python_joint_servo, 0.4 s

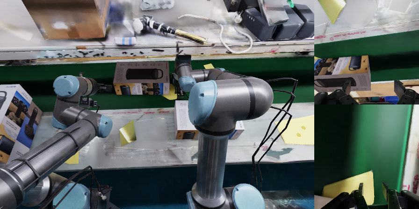R joints 96 -59 98 -129 -90 -97, 609 -113 21, 0 0 -100, -98 -22 0, 44. L joints 69 -101 136 -162 -82 -12, 510 294 224, 62 -9 -78, 12 99 -2, 88. Camera -96 10 972, 56 0 -83, 0 -100 0
right.servo_j([1.672, -1.024, 1.704, -2.254, -1.570, -1.685])
right.gripper.move(0.044)
left.servo_j([1.203, -1.771, 2.365, -2.830, -1.435, -0.208])
left.gripper.move(0.088)

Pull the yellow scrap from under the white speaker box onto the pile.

right.gripper.move(0.043)
left.servo_j([1.193, -1.747, 2.389, -2.886, -1.430, -0.209])
